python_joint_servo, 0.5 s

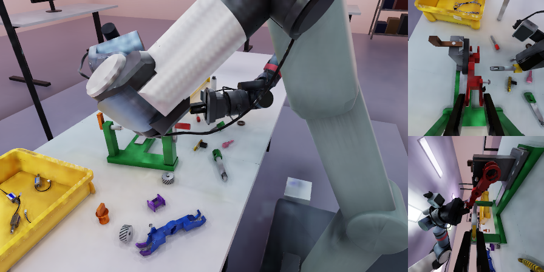R joints -20 -43 66 -89 -53 -48 -29, 272 -62 120, 75 66 2, 3 0 -100, 6. L joints -55 44 -39 -99 68 65 119, 376 28 153, 10 -55 -83, -98 -20 1, 28. Camera -87 676 538, 33 -77 -54, -92 -39 -1
right.servo_j([-0.343, -0.758, 1.152, -1.555, -0.921, -0.846, -0.499])
right.gripper.move(0.006)
left.servo_j([-0.958, 0.766, -0.684, -1.724, 1.184, 1.142, 2.076])
left.gripper.move(0.028)

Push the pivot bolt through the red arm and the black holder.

right.servo_j([-0.386, -0.736, 1.114, -1.547, -0.971, -0.779, -0.503])
right.gripper.move(0.000)
left.servo_j([-0.952, 0.766, -0.680, -1.724, 1.187, 1.133, 2.084])
left.gripper.move(0.000)
